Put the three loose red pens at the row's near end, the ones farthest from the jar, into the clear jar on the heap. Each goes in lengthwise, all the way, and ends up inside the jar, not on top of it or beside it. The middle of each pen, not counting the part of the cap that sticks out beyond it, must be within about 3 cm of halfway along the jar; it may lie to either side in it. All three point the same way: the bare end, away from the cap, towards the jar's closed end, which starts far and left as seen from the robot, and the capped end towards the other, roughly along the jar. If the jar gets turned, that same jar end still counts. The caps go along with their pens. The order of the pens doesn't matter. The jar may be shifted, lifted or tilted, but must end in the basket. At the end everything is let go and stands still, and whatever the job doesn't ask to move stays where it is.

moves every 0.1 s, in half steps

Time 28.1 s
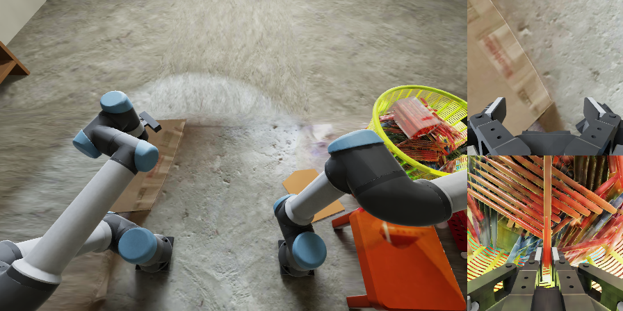C559 R695677350498600503593501537009 L415695360500600499573499432085

R490502531506528501491
R490504531506512501491
R487504532506500501491
R487504532506500501491
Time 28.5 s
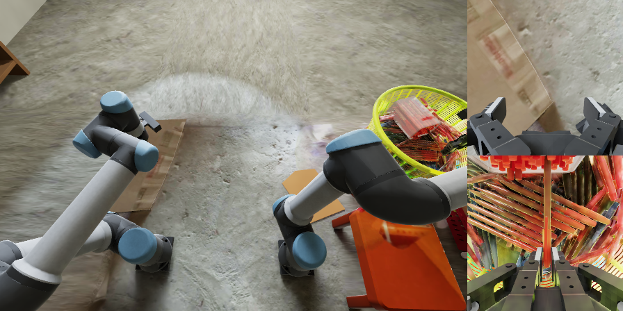C559 R693677356498600507596500529009 L415695360500600499573499432085

R490506531508500502491
R490506531508500502491
R490506531506500501491
R491504525
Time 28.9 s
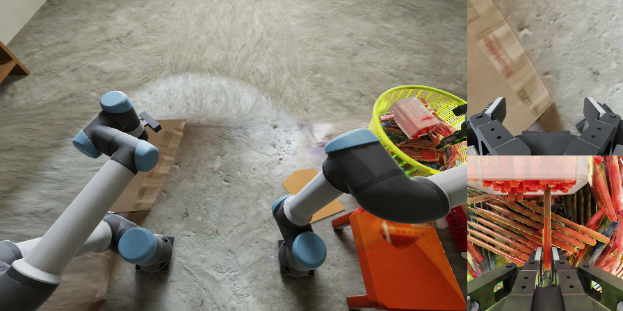C559 R691678361497599511596500529009 L415695360500600499573499432085

R491506523504500503491
R493506525506500501491
R492506531508500502491
R489508533506500501491
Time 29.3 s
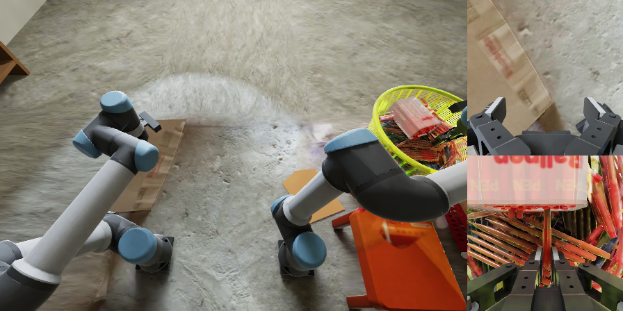C559 R690679366496599514596500529009 L415695360500600499573499432085

R489508533505500503491
R489508533505500503491
R490508531508500502491
R493506523
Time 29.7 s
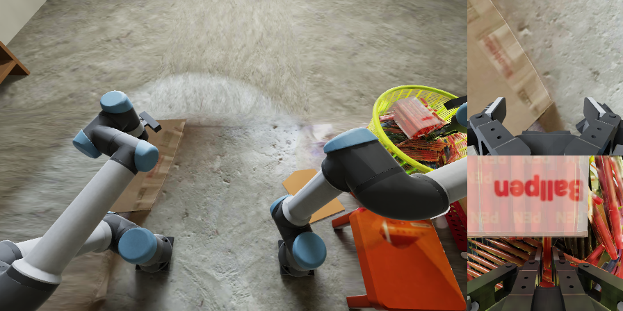C559 R688680372494598518596500529009 L415695360500600499573499432085

R494506517
R495504515
R496502511500500500514
R497502504
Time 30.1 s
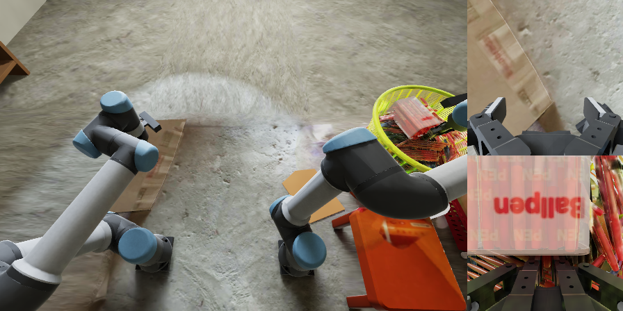C559 R687681374495598518596500529014 L415695360500600499573499432085

hold
R500500500500500500494
R500500500500500500490
R500500500500500500491
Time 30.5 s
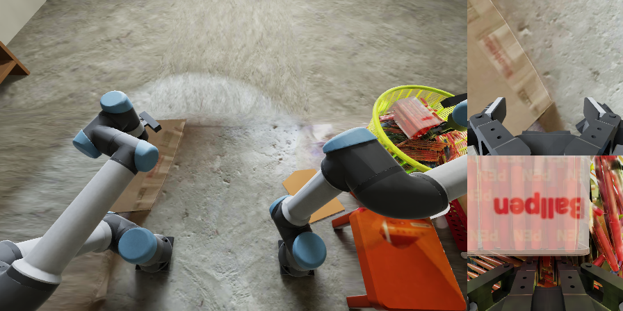C559 R687681374494598518596500529013 L415695360500600499573499432085

hold
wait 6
R504496489
R507492477
R508488469
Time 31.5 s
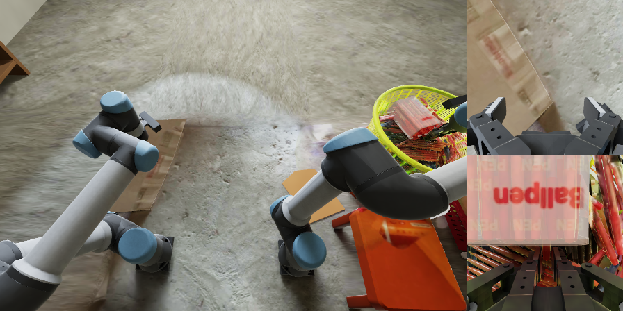C559 R688680372494598518596500529013 L415695360500600499573499432085

R508484469
R507486475
R506496479500500500488
R506504481500500500488
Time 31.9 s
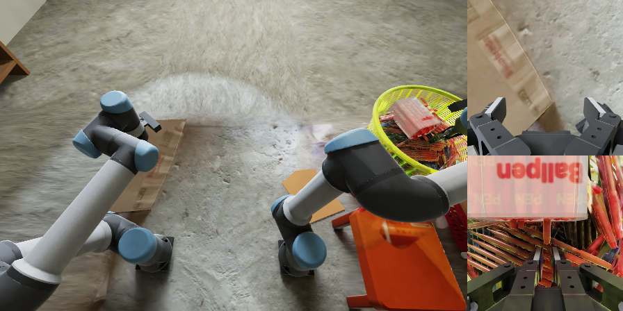C559 R689679367494598518596501529006 L415695360500600499573499432085

R504508491500500500489
R500508500
R495506515
R493504523
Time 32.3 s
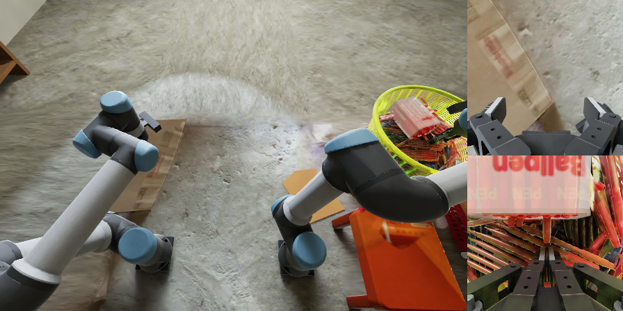C559 R689681368494598518596500529002 L415695360500600499573499432085

R490500531
R493500523
R496500518
R499500514
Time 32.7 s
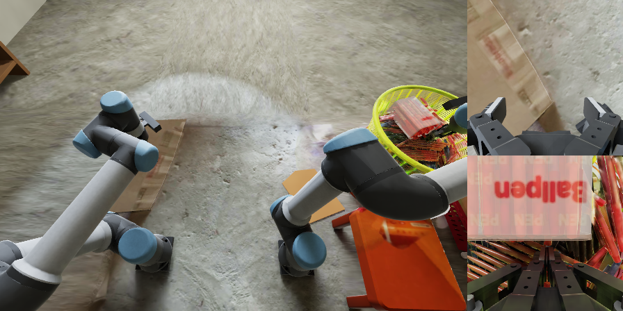C559 R688681372494598518596501529002 L415695360500600499573499432085

R501496504
R503492495
R507484485500500500540
R507476483500500500540
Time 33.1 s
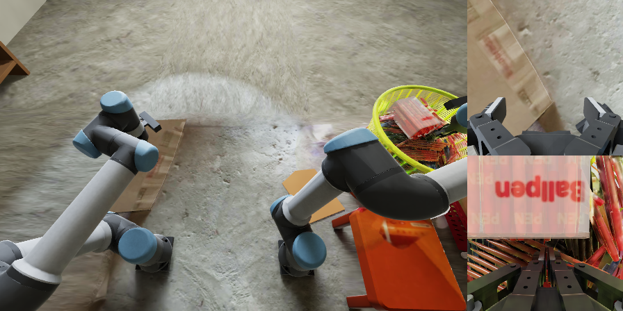C559 R688680371494598518596501529010 L415695360500600499573499432085

R508470481500500498540
R506468481500500498540
R506468479500500498540
R506468479500500500540
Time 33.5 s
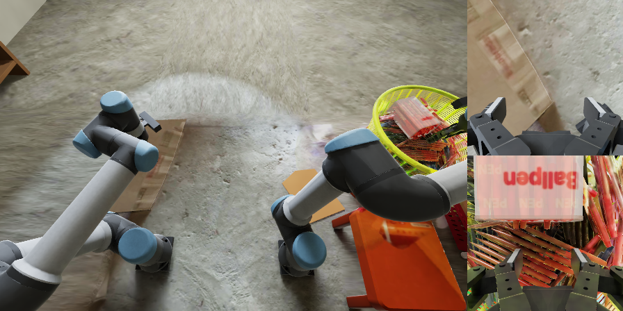C559 R689675368494598518596500530060 L415695360500600499573499432085

R506468479500500500531
R506470483500502500519
R504482489500502500507
R503490495
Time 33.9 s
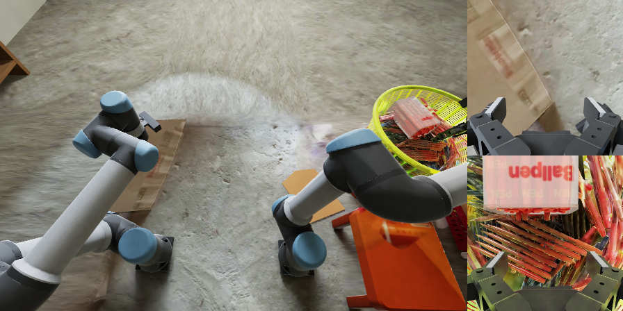C559 R690671365494598518596501529085 L415695360500600499573499432085

R502496498
R502496498
hold
hold
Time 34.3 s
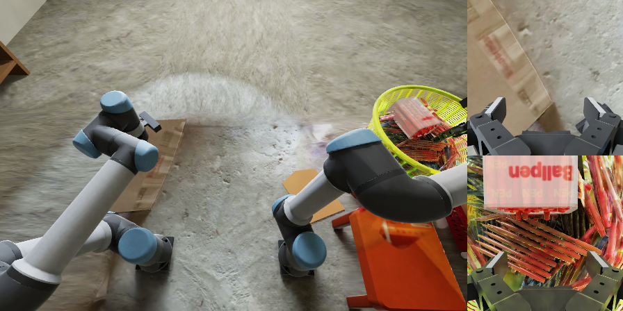C559 R690671365494598518596501529085 L415695360500600499573499432085

hold
hold
hold
hold
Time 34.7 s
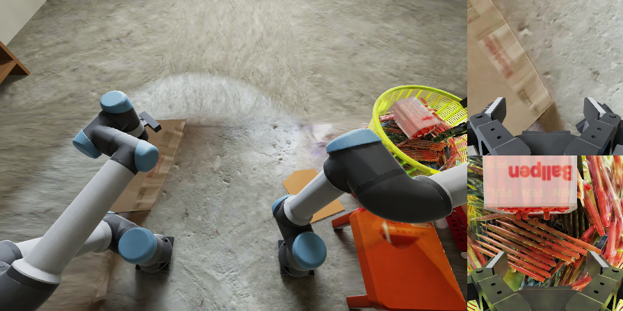C559 R690671365494598518596501529085 L415695360500600499573499432085

hold
hold
hold
hold
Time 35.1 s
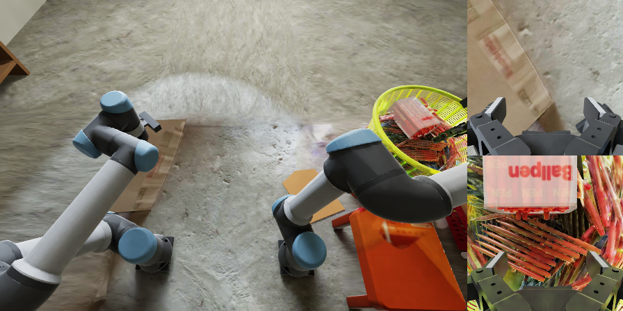C559 R690671365494598518596501529085 L415695360500600499573499432085

done
